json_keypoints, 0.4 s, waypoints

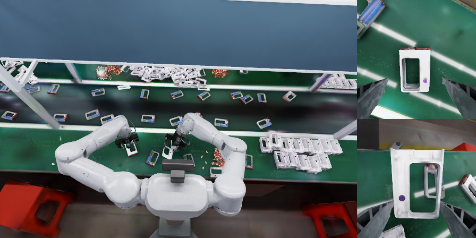R 341 57 87, -40 50 -77, 29 86 41, 63. L 366 320 82, -1 0 -100, -43 90 0, 82. Camera -147 10 1258, 52 -1 -85, 3 -100 3
{"right": {"points": [388.6, -3.0, 179.1, 329.0, 20.9, 69.5, 353.0, 92.8, 103.7]}, "left": {"points": [366.4, 320.5, 202.1, 343.6, 366.3, 82.2, 387.6, 274.4, 82.0]}}

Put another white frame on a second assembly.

{"right": {"points": [352.6, -92.3, 168.0, 287.9, 0.4, 113.9, 339.5, 31.3, 152.8]}, "left": {"points": [366.2, 320.5, 201.9, 343.4, 366.4, 82.0, 387.6, 274.3, 81.9]}}
